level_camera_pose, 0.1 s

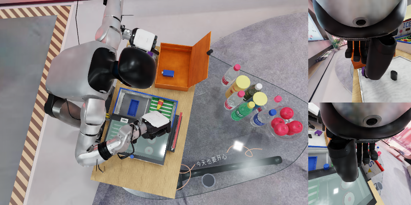R 20 1161 191, 8 95 -29, 66 17 73, 31, tips 6 91 209, -10 169 199, -14 78 131, -32 79 122, -52 87 116. L -15 1232 614, 4 98 -19, -89 12 44, 43, tips -55 -88 193, -71 -180 185, -50 -79 119, -66 -79 108, -83 -83 96. Camera 1457, 0 96 27, 100 0 0
R505790298508595471566517573031t500500500i500500500m500500500r500500500l500500500 L496808403504598481411512544043t500500500i500500500m500500500r500500500l500500500

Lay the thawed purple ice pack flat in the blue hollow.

R505790298508595471566517573037 L494809403501598480411510545043
